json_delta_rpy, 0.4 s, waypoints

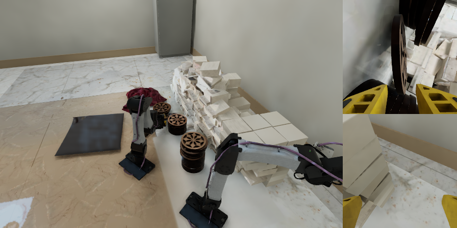R 271 -516 299, 84 0 -54, -2 -100 -3, 94. L 356 341 63, 93 17 -34, 26 37 89, 32. Camera -453 -394 919, 62 51 -60, 63 -77 -1

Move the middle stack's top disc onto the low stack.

{"right": {"position": {"x": 0.0, "y": 0.1, "z": 0.1}}, "left": {"position": {"x": -2.0, "y": 0.9, "z": -5.5}, "rotation": {"roll": -0.1, "pitch": 1.3, "yaw": 0.6}, "grip": 0.34}}
